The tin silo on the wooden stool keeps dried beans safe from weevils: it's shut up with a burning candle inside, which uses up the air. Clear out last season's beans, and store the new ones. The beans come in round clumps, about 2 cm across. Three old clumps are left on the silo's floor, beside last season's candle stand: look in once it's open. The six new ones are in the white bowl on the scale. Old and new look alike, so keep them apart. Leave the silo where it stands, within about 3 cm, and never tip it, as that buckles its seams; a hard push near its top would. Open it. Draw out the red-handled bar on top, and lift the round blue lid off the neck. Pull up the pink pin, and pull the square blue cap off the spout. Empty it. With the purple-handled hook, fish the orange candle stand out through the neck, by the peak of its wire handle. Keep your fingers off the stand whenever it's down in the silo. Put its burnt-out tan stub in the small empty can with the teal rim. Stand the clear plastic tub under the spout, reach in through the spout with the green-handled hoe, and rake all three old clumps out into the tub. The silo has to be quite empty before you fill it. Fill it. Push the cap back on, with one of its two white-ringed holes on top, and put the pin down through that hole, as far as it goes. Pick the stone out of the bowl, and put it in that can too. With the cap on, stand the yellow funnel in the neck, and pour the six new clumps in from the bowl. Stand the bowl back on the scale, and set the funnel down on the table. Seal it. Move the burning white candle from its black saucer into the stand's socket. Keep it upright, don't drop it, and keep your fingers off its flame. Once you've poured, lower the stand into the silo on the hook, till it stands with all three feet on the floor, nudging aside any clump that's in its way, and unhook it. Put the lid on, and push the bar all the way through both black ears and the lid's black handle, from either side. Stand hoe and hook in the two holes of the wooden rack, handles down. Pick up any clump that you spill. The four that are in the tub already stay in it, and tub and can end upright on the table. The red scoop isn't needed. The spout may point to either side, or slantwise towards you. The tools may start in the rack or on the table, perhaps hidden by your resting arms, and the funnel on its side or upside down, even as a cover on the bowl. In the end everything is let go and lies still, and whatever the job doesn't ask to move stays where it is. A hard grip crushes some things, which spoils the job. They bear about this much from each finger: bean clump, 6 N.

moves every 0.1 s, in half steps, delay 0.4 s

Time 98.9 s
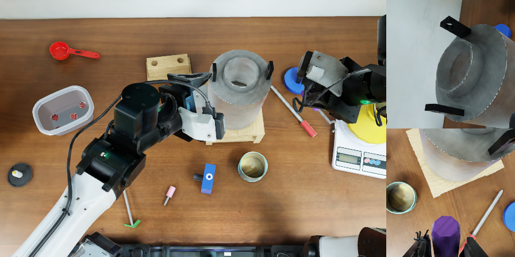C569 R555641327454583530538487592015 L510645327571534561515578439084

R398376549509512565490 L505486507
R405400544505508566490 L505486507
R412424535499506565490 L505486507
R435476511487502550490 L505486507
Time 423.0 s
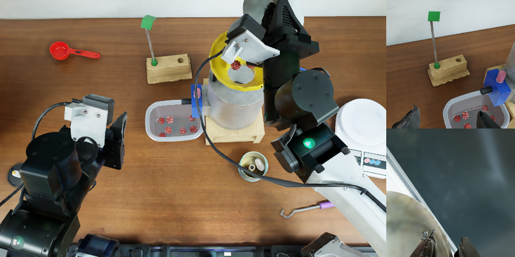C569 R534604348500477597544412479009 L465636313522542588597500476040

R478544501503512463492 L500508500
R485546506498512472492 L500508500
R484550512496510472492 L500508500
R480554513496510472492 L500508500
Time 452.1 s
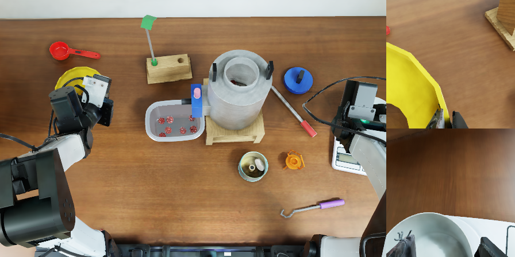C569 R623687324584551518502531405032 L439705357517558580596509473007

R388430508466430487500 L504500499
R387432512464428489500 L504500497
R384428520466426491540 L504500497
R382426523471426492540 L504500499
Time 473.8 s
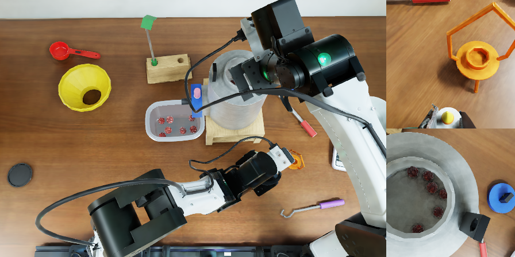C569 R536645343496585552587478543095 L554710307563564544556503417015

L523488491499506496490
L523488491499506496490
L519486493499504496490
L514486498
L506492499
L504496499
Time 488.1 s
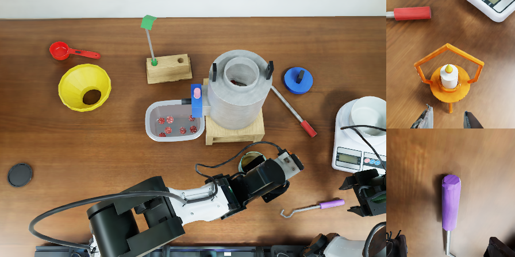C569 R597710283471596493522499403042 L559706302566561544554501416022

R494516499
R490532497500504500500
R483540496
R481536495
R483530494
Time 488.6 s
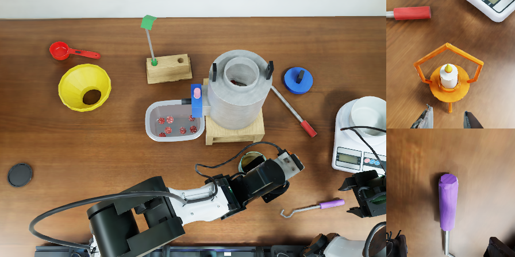C569 R597711283472596493522500402042 L559706302567561544554501416022

R488518498
R488516500
R488516502
R486518500
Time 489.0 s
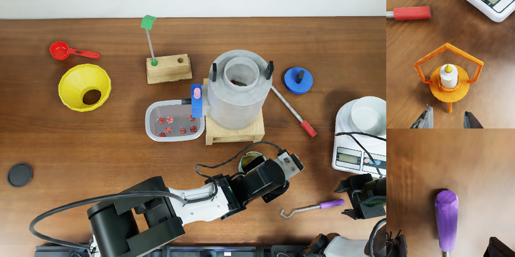C569 R596717282472596495519500402042 L559706302567561544554501416022

R486518498496498503500
R488518498
R488516498
R490510499
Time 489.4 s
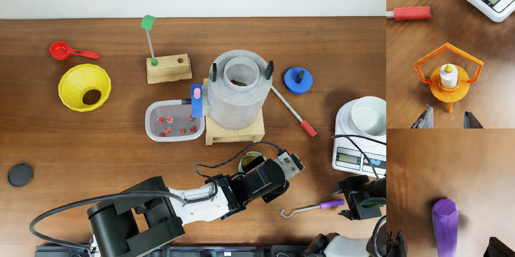C569 R595719282472596495518500402042 L559706302567561544554501416022

R492506499
R494502501
R494502501
R494502501
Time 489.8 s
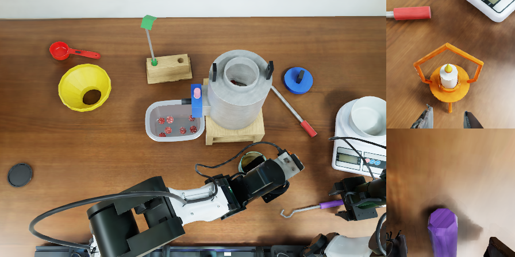C569 R594722281471596494518499402042 L559706302567561544554501416022

R494502501
R494502501
R494502501
R494502501
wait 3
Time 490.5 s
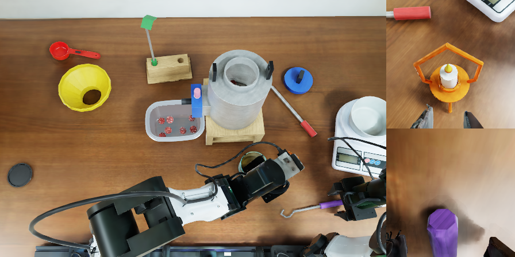C569 R594722281471596494518499402042 L559706302567561544554501416022

hold
R500500500500500500460 L487498496514512502500
R500500500500500500460 L475496491529528502500
R500500500500500500482 L462496487543540504500
R500500500500500500486 L458496488551550507500
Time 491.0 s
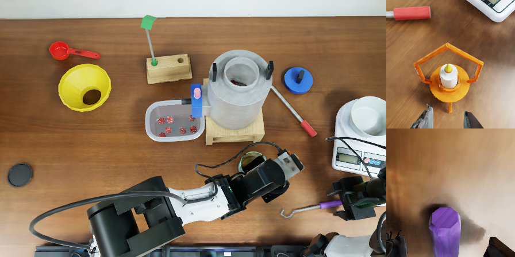C569 R593722281471595493519499402042 L559706302567561544554501416022

R500500500500500500486 L454498490556554510500
R500500500500500500486 L452500491558554512500
L456498486560558512500
L455498482560558510500
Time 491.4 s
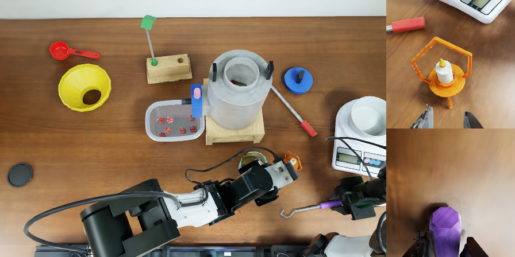C569 R593722281471595493519499402015 L555704299575550542541514410022

R500478500 L455496480560560508500
R500454500 L452496474560560508500
R503434508505498495490 L447494471561562506500
R516420526518494487490 L445492467561562504500
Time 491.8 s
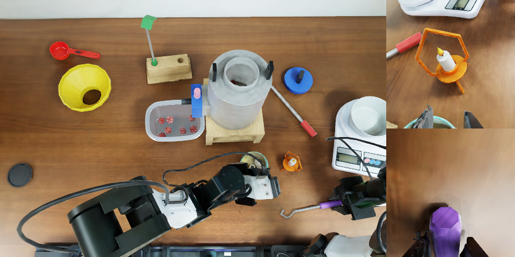C569 R593722281471595493519499402015 L547703298584541535518541411022

R514414540535480479490 L445492465555558502500
R504410544549466473490 L444492463549552501500
R495404549557454472490 L466492472534538499500
R489398550559448472490 L483498480520526499500
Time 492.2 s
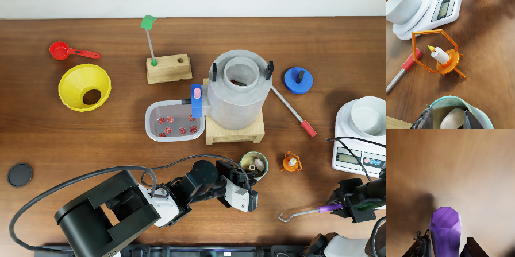C569 R591715279469595491520497402015 L537702296591535523494564424022

R483396551559444472490 L494504489510516501500
R481390555561442471490 L493506495504508501500
R478388556561442473490 L492508499
R473388554561440473490 L492508501
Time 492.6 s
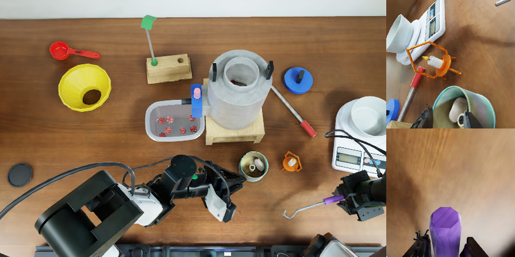C569 R590703285482598510538517409015 L532700292594532511481578440022

R471390553561440473490 L492506503
R469390553561438473490 L492506503
R472392556563438473490 L494506503
R470392557563436473490 L492508503
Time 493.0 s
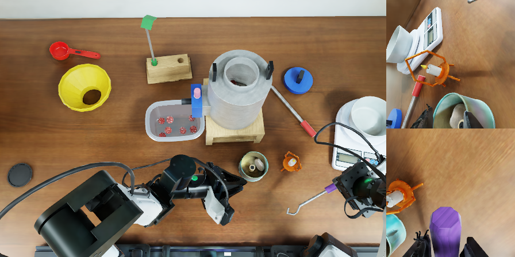C569 R586689292488593534563534430015 L532700291595531509479579442022

R467400553563436471490 L492508503
R467404551565436471490 L492508503
R468412547565436471490 L492508503
R470422543565436471490 L495508505
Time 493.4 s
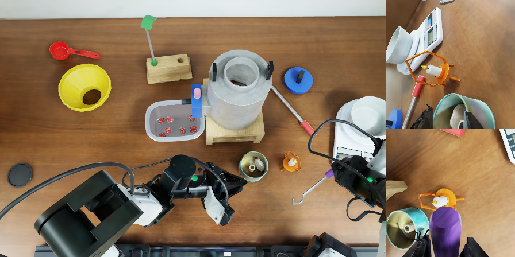C569 R582676299485582555583541462015 L532700291595531509479579443022

R471438538564436469490 L494506503
R476456532563436471490 L498506500
R479484523557438472490 L498506500
R481494521559438472490 L498504502
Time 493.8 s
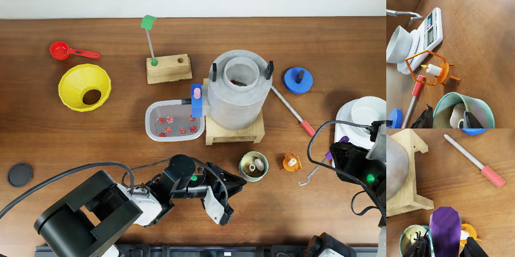C569 R578666308476565572594535501015 L531700291595531509479579443022

R482518513549448477490 L498504502
R483530506542458480490 L498504500
R483544496529472488490 L498504502
R487546494519482491490 L498504502
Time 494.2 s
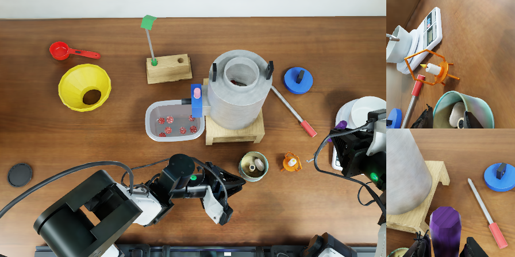C569 R577662315462546580592515536015 L531700291595531509479579443022

R488538490512490496490 L498504502
R490528489508494497490 L498504502
R488500490508496497490 L498504502
R486480490508498497490 L498504502
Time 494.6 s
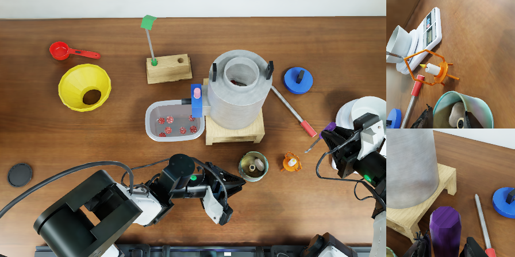C569 R575671316451538579586503552015 L531700291595531509479579443022

R491474493510498497490
R493482495506498499490
R495490497
R495490497
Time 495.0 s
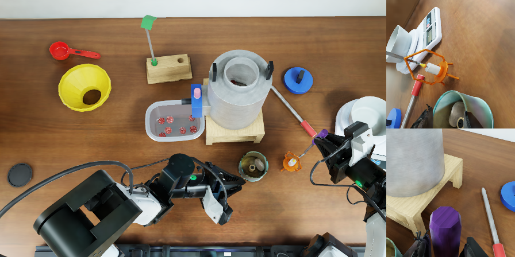C569 R573676315450537578585502553015 L531700291595532509479579443022

R495490497
R495490497
R495490497
R495490497
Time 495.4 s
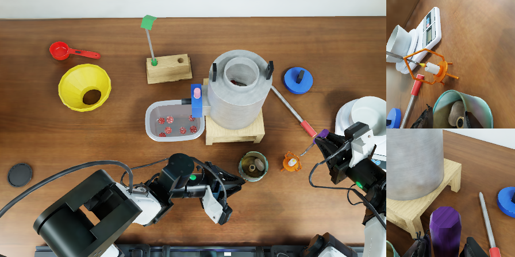C569 R573674314451536579585500553015 L531700291594532508479579442022

R495490497
R495490497
R498488498
R498490498
R500490500
R502492500
R502492502
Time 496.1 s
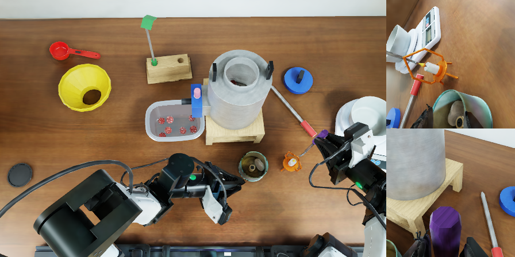C569 R573674314450536579585501553015 L531701291594532508478579442022

R502492502
R502492502
R502492502
R502492502
R502492502
R502492502
R502492502
R502492502
R502494502
R502494502
R502494502
R502490498
R499486492
R497484492
R497482494508500497490
R495482495508500497490
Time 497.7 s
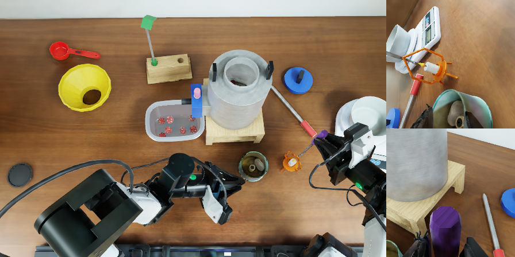C569 R572674313449536578584502554015 L531701291594532508478579442022

R491486493
R491490493
R491494493
R491496493
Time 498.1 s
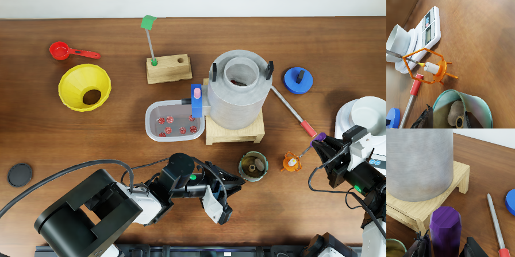C569 R571672312449535579584500555015 L531701291594532508478579442022

R489494493
R489492495
R491490495
R495488497
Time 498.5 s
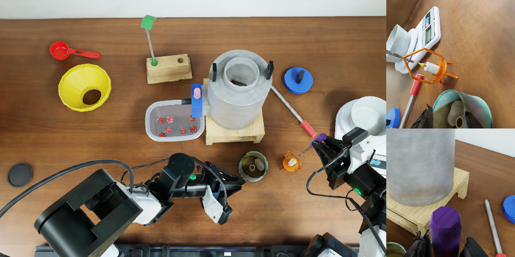C569 R569670311449533580584498554015 L531701291594532508478579442022

R498484500
R503476504
R505470505499504496490
R505464505499504496490
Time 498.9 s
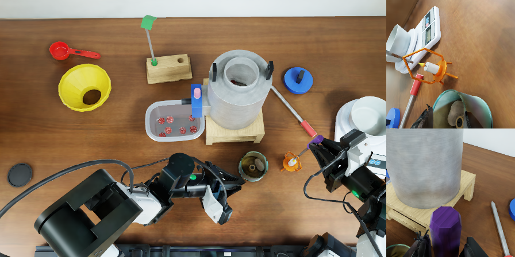C569 R567669309448533579583500555015 L531701291594532508478579442022

R505462505
R505454507
R507448507
R507446507
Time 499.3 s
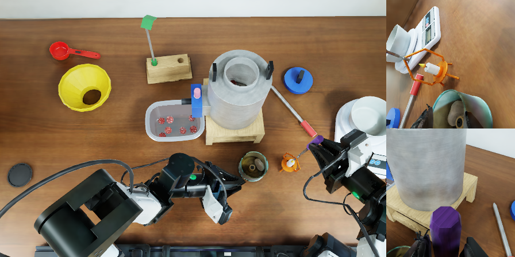C569 R566666308448533579584500555015 L531701291594532508478579442022

R507446507
R507448509
R507446509
R507462507
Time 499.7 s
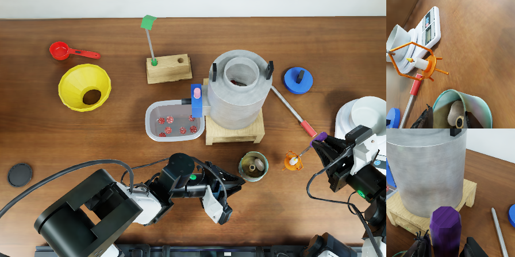C569 R566659308449534579584500555015 L531701291594532508478579442022

R507480507
R505492505
R505494505
R505494505
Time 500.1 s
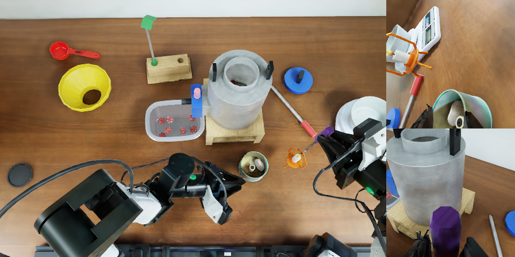C569 R566651308449533579584499554015 L531701291594532508478579442022

R505494505
R505494505
R505494505
R505496503
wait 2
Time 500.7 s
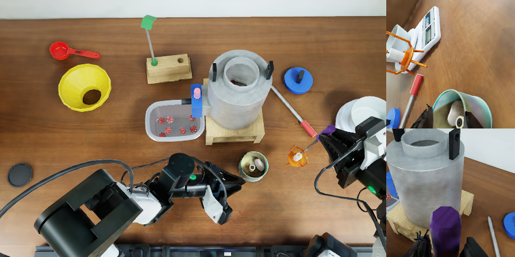C569 R566650309449533579584499554015 L531701291594532508478579442022

hold
hold
hold
hold
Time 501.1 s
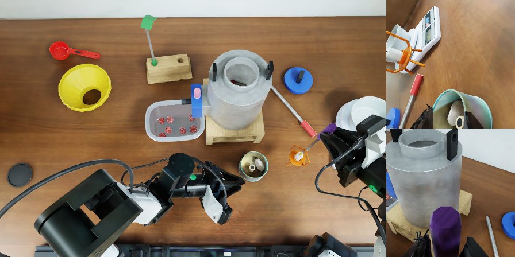C569 R567650309450534579584499554015 L531701291594532508478579442022

hold
R492470499502498500490 L488472514496490501500
R482440499502494500490 L474442528494482501500
R471414498504492501490 L464396547497468496500
R467410499505492503490 L462370560499460492500
R464416499503494504490 L457368565497452492500
R464418499499496506490 L453372567495446493500
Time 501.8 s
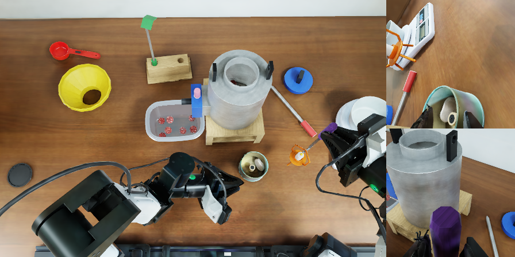C569 R566646309449534579584499555015 L528701292593537509476575438022

R462422501497498506490 L451374569493446493500
R462424505497500506490 L449376572491446495500
R459428510497502508490 L447374572493450495500
R460430514497504508490 L447374568495454495500
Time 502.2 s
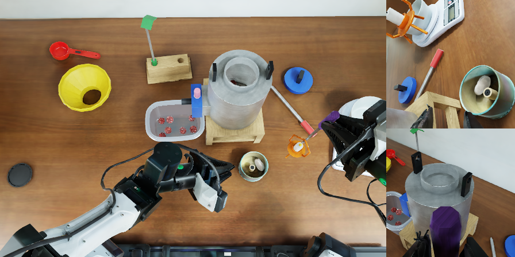C569 R559630308444531577580496560015 L521682299589538526489573432022

R458432520497506508490 L447374566497458492500
R457430526499506506490 L446376562499464492500
R457436536499508506490 L453388553499470494500
R456438545501508506490 L460402544499476496500
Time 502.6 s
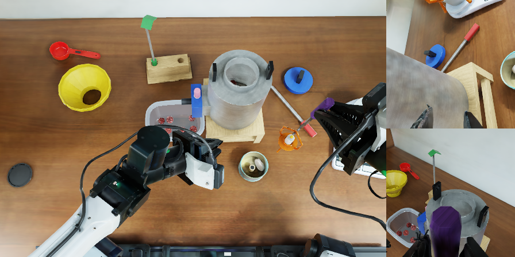C569 R550616308439528574576497565015 L513664309580541544505568427022

R463450552501508506490 L476442528499484496500
R471462551503508506490 L486472516501490496500
R478470544503508504490 L495492507500494498500
R485480534500506502490 L497494505
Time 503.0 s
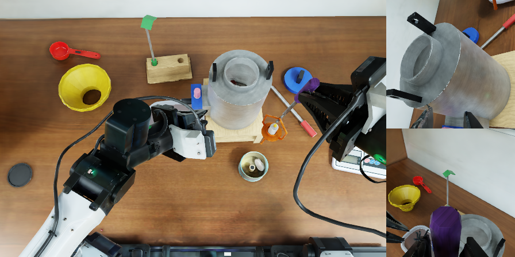C569 R540604311434526571573499568015 L505647318572542555518566427022

R491474523505504503490 L497494505
R493476519506502503490 L496492503
R491482519505502503490 L496492503
R490486518 L496492503
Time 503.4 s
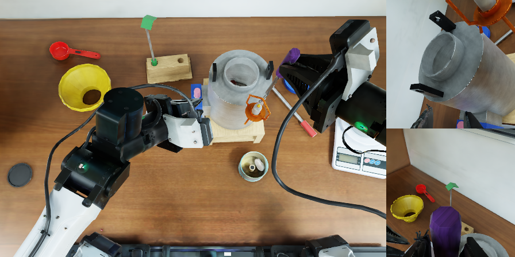C569 R534600319434526570573501568015 L504644320571541557520566428022

R492486517504502501490 L496492503
R492484515506500501490 L498492502
R492484515506500501490 L498492502
R492486513 L496492503
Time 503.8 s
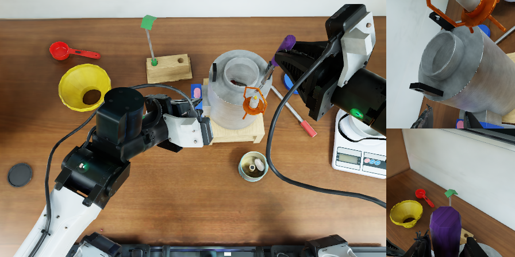C569 R532598322433525570573501569015 L504644320571541557520566428022

R495488509 L498492502
R499488504 L498492502
R500488502506502501490 L498492502
R500490502 L498492502
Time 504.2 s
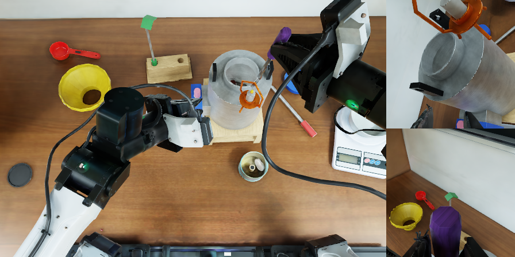C569 R531597324433525570572501569015 L504644320571541557520566428022

R500492502 L498492502
R500494502 L498492500
R502494502 L498494500
R500494502 L500496500
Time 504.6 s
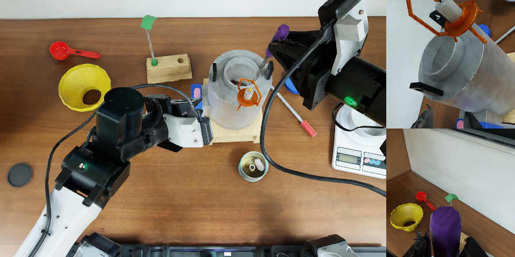C569 R531596324432524570572501570015 L504644320571541558520566428022

R502494502
R502494502
R502494502
R502494502
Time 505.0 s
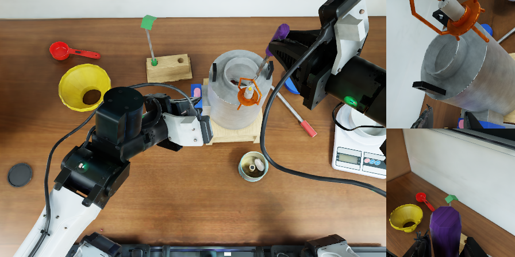C569 R531596324432524570572501570015 L504643320570541558522566428022

R502494502
R502494502
R502496502
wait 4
R498502514
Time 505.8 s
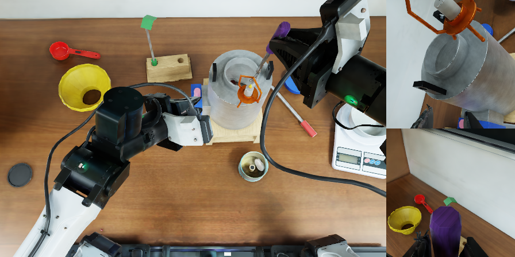C569 R531595325433523570572500569015 L504643320570541559522566428022

R498502531
R498504545
R498506555
R497500553
R501494550
R502492544
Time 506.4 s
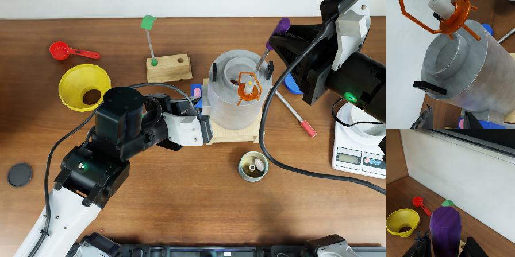C569 R530595327433522571572499569015 L504643320570541559522566428022

R503494538
R502494532
R503494522
R503492518
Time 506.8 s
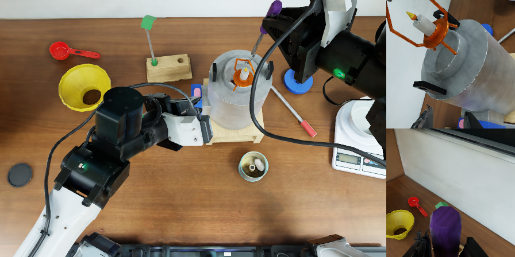C569 R529596336434523571573500568015 L504643320570541559522566428022

R503492518
R503494522
R503496524
R503498524
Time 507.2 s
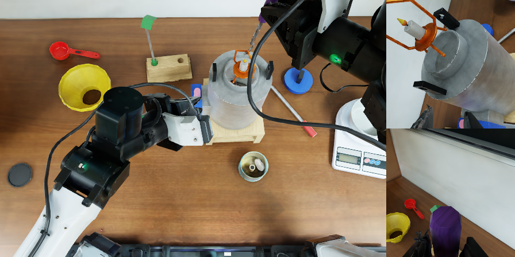C569 R529597340434524571573500568015 L504643320570541559522566428022

R503496518
R504496512
R505494505
R505494505
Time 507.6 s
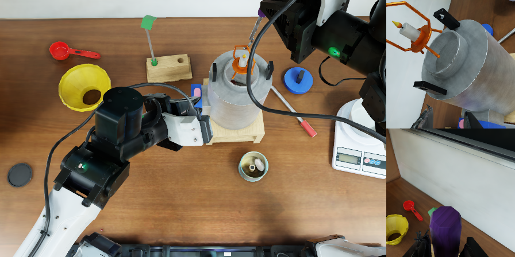C569 R529596343434523571573501568015 L504643320570540559522566428022

R505494505
R505494505
R505494505
R505494505
R505496505
R505496505
R505496505
R505496505
R505496505
R505496505
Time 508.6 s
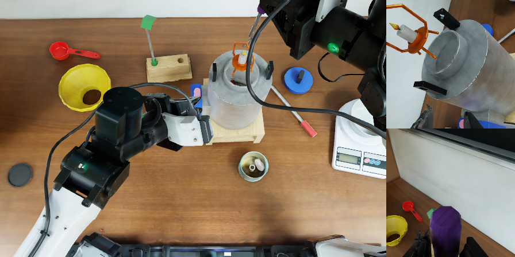C569 R529596344433523571573501568015 L504643320570540559522566428022

R505496505
R503498504
hold
hold
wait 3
